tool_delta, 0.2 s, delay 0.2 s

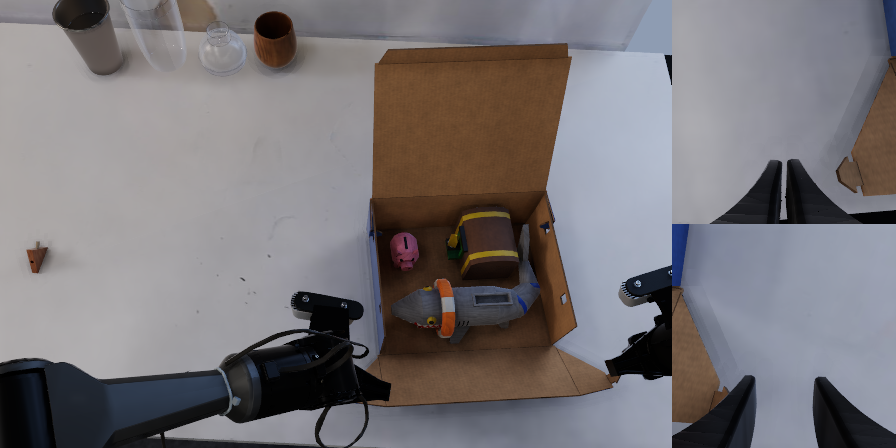R 414 777 196, 0 99 16, 96 -4 27, 29. L -9 781 161, -3 99 15, 98 6 -19, 3. Camera 857, 2 90 44, 100 -2 0

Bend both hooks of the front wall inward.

R482498508499497499474 L492510516499498498499
